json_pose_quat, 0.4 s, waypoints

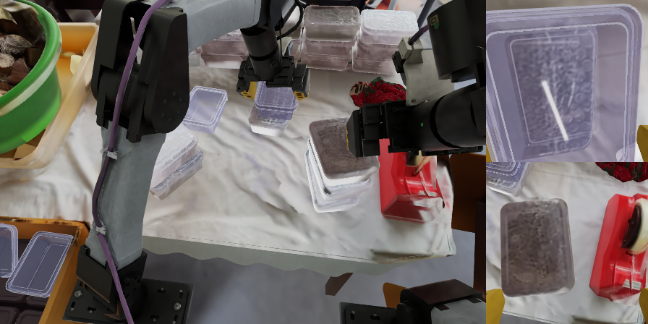R 228 -169 219, 56 10 -82, 17 -98 -1, 93. L 439 8 92, 16 -21 -96, -15 -97 19, 92. Camera -85 -8 566, 57 12 -81, 12 -99 -5
{"right": {"position": [0.228, -0.169, 0.219], "rotation": [0.029, -0.950, -0.082, -0.299], "gripper": 0.093}, "left": {"position": [0.439, 0.008, 0.092], "rotation": [0.100, 0.989, -0.069, 0.088], "gripper": 0.092}}

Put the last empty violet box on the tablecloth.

{"right": {"rotation": [0.029, -0.950, -0.082, -0.300]}, "left": {"position": [0.447, 0.009, 0.074], "rotation": [0.002, 0.994, -0.051, 0.096], "gripper": 0.093}}
